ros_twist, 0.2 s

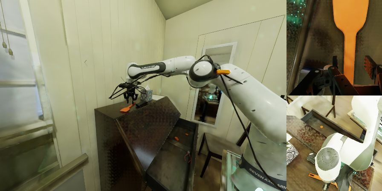R 750 157 428, 4 1 -100, 86 51 4, 48. Camera 159 568 642, 70 -68 -19, -69 -72 4

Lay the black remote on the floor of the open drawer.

twist: {linear: {x: -0.024, y: -0.126, z: 0.064}, angular: {x: -0.03, y: 0.02, z: -0.22}}
gripper: {position: 0.059}
